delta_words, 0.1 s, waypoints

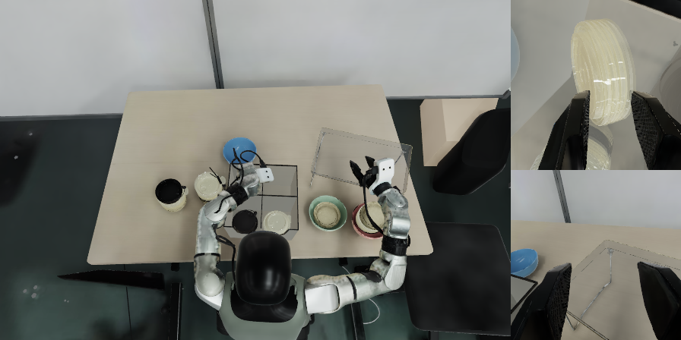R 308 802 494, -35 16 92, 94 9 34, 50. L -38 989 506, -3 97 22, 26 22 -94, 30. Camera 1078, -1 86 50, 100 1 0

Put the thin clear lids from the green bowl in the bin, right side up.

R down 1 tipaway 0 open 1 L right 1 down 3 away 1 tipnear 1 tipright 1 close 30
